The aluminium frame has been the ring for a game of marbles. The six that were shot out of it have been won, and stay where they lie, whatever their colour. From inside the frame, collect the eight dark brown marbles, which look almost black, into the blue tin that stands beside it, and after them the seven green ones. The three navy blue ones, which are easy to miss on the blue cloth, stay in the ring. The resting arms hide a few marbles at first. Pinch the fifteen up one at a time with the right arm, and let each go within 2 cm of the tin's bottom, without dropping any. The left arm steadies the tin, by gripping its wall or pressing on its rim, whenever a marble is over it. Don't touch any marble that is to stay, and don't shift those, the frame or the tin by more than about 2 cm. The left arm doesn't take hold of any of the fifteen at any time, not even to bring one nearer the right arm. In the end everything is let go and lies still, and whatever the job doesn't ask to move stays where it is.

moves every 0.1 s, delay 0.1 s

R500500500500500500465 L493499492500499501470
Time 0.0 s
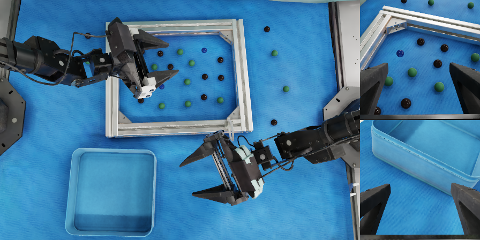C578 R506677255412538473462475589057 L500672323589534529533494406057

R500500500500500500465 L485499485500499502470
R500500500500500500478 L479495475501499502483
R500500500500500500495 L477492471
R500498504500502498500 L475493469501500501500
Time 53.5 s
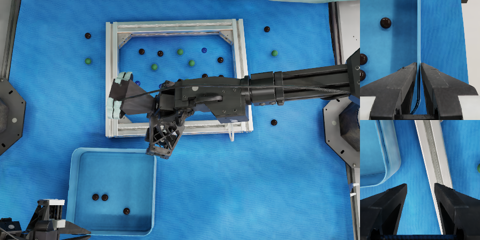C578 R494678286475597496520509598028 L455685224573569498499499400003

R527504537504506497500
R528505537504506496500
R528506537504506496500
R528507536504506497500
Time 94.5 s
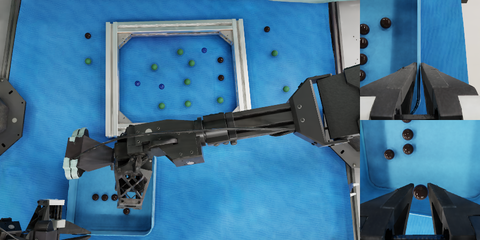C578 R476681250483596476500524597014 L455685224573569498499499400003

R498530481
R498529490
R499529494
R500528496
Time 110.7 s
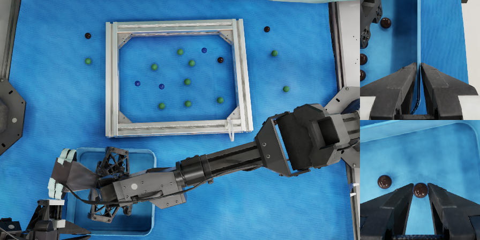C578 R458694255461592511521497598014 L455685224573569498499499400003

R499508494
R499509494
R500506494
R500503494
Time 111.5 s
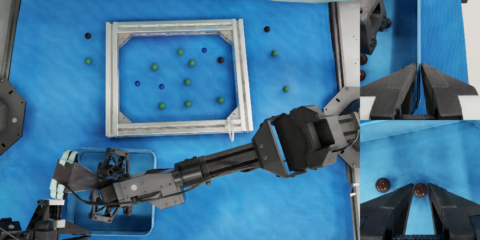C578 R457697255461591511520497598014 L455685224573569498499499400003

R501500495
R500499496
hold
hold
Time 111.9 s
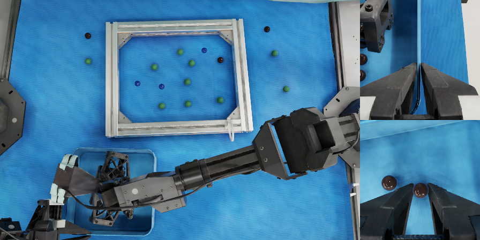C578 R457697253460591510519497598014 L455685224573569498499499400003

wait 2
R500499501500500501514
R500499501500500501508
R501500501500500500505
hold
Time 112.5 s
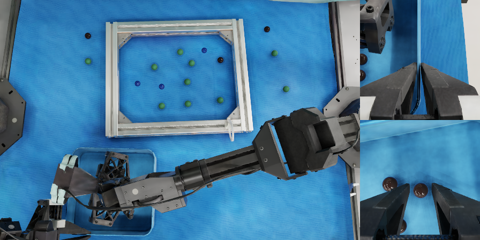C578 R457697253460591510519497598022 L455685224573569498499499400003

hold
hold
R501486502
R501474502
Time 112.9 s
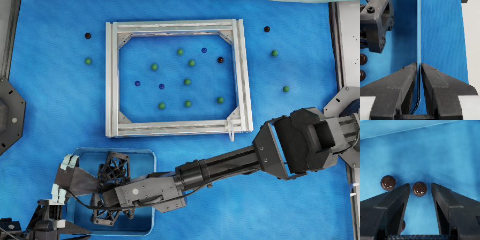C578 R458697254461592511520497598022 L455685224573569498499499400003

R504461505
R506454510
R511459518
R516466524
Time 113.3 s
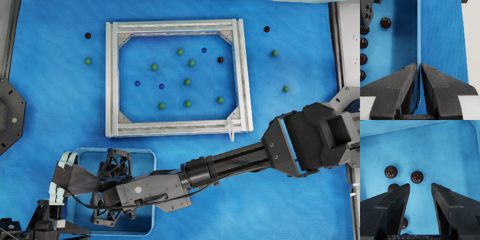C578 R462685256461591510519497598022 L455685224573569498499499400003

R520475531
R522481532500500500500
R523486532500500499507
R524489532499501498507
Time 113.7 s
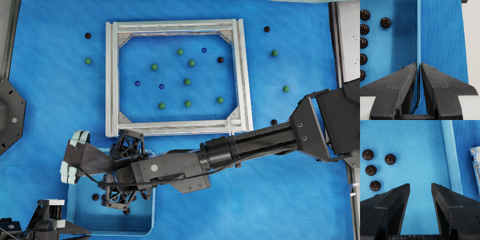C578 R469680265462592510519497598024 L455685224573569498499499400003

R525492531499501498500
R526495532499500498500
R526496532499500498500
R525498532499501498500
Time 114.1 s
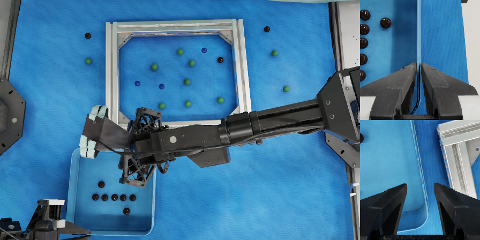C578 R480677276465593509519497598028 L455685224573569498499499400003

R526501531499501497500
R526501531499500497500
R526503531499500496500
R526504532499501496500
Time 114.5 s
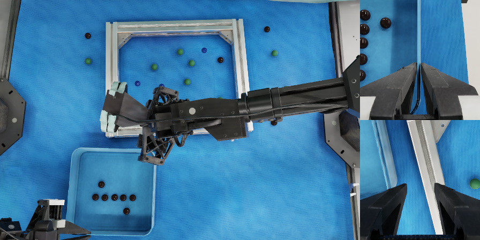C578 R488677285468594508519498598028 L455685224573569498499499400003

R526505532499501496500
R527506531499501496500
R527508531499501496500
R527508530499501496500
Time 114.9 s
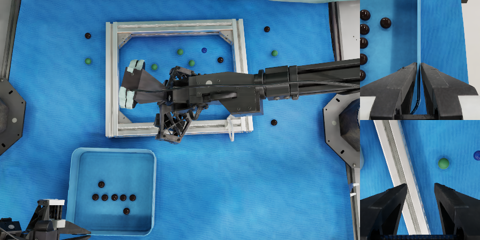C578 R499678296473596508519497598028 L455685224573569498499499400003

R527508531499501496500
R527509531499501496500
R527510530499501497500
R527511530499501497500
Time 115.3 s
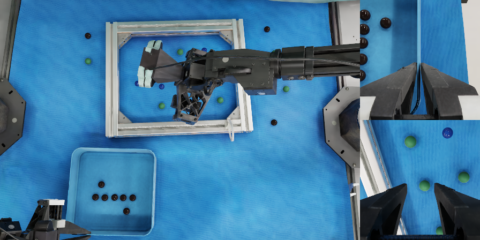C578 R507680305476597507519497598028 L455685224573569498499499400003

R527511530499501496500
R527512530499501496500
R527513530499501496500
R527514529498501497500
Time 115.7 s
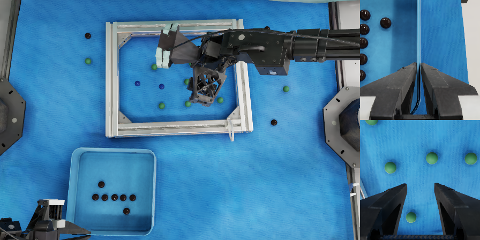C578 R516682315480598507519497598028 L455685224573569498499499400003

R528514529498501497500
R527514527499501497500
R519512518
R515511515
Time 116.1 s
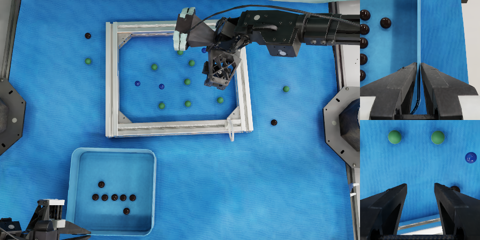C578 R525685325482598506519497598028 L455685224573569498499499400003

R514511514
R515511514
R513510513
R509509507
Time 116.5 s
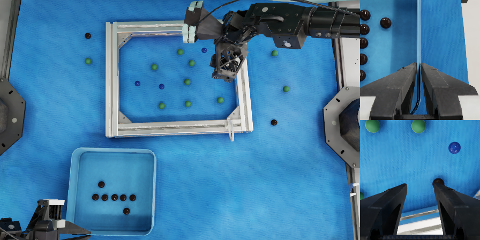C578 R529686329482598506519497598028 L455685224573569498499499400003

R508509505
R508509505
R507508507
R508508507
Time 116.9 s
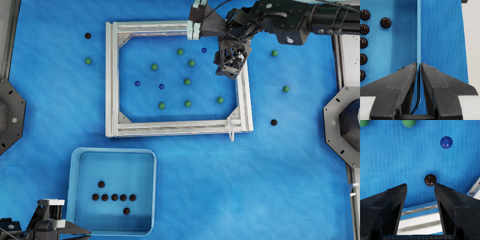C578 R531687331481598506519497598028 L455685224573569498499499400003

R508509507
R508509506
R506509503
R504508501
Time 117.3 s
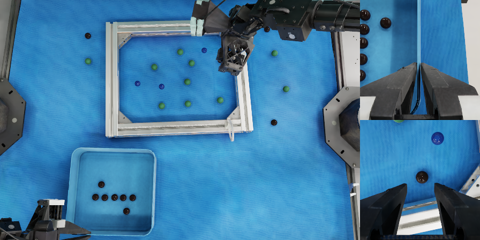C578 R532688333481598506519497598028 L455685224573569498499499400003

R503507500
R503507500
R503507500
R502506500
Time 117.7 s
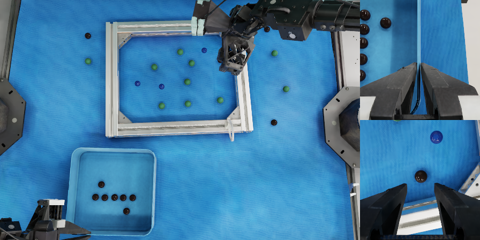C578 R532688333481598506519497598028 L455685224573569498499499400003

R502505500
R502505500
R502504500
R501503500
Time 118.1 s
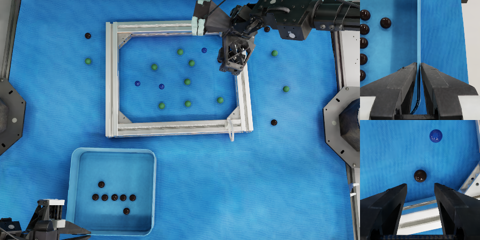C578 R533689333482598506520498598028 L455685224573569498499499400003

R501502499
hold
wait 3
R499507500
R498512500499500500500
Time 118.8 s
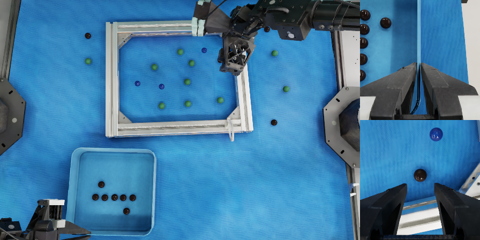C578 R533690333483598505520498598028 L455685224573569498499499400003

R498511500
R498510500
R499509501
R499509501
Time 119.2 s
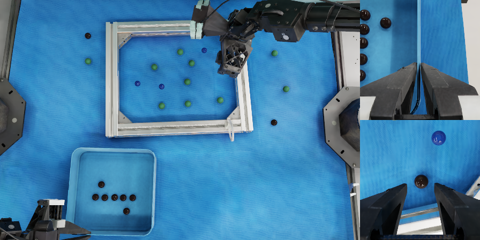C578 R532694332482598504520499598028 L455685224573569498499499400003

R499507501
R499506501
R498507501
R498507500
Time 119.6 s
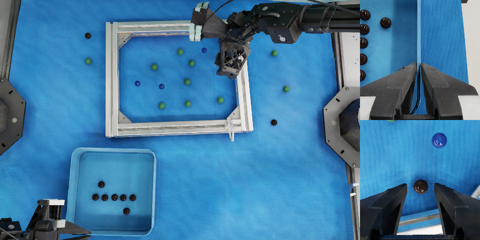C578 R532697333483598504520499598028 L455685224573569498499499400003

R498504500
hold
hold
hold
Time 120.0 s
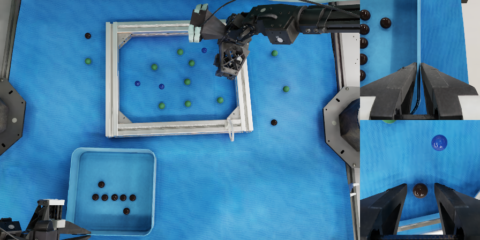C578 R532698333482598505520499598028 L455685224573569498499499400003

hold
R500499500500500500479
R500499500500500500479
R500499500500500500489
R500499500500500500494
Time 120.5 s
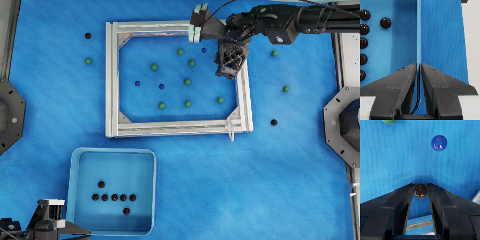C578 R532698333482598505520499598014 L455685224573569498499499400003

R500499500500500500494
R500499500500500500494
R500492500
R500484500
R497472499
R493461499
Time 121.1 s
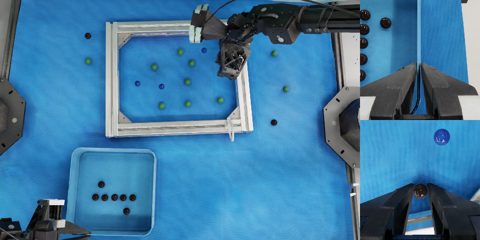C578 R533694332485599503520500598014 L455685224573569498499499400003

R487456494
R482454488
R485467491502499502490
R490480496502499503490
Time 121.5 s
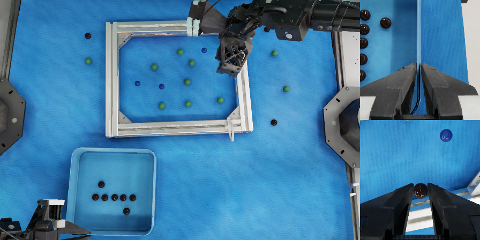C578 R530684328485599503519500598014 L455685224573569498499499400003

R494489501
R494490503501501503490
R495491503
R494491503
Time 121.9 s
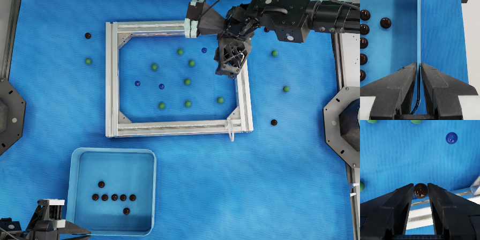C578 R530682328484599504519499598014 L455685224573569498499499400003

R495492503
R497495502
R499498501
hold
